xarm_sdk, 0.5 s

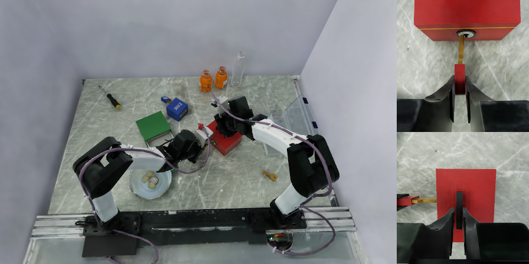R 353 -121 98, 52 42 -74, 64 -77 2, 10. L 286 -25 46, 55 -59 -59, -75 -66 -4, 14. Camera -175 -1 952, 52 -2 -85, -3 -100 0
right.set_servo_cartesian([353.2, -121.1, 98.2, 178.3, -42.0, 41.1])
right.set_gripper_position(97)
left.set_servo_cartesian([286.0, -25.2, 45.9, -176.2, -53.9, -51.7])
left.set_gripper_position(133)

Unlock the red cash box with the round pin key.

right.set_servo_cartesian([350.2, -122.6, 93.4, 179.1, -40.6, 40.0])
right.set_gripper_position(0)
left.set_servo_cartesian([287.2, -31.8, 50.4, -177.3, -53.7, -52.2])
left.set_gripper_position(0)
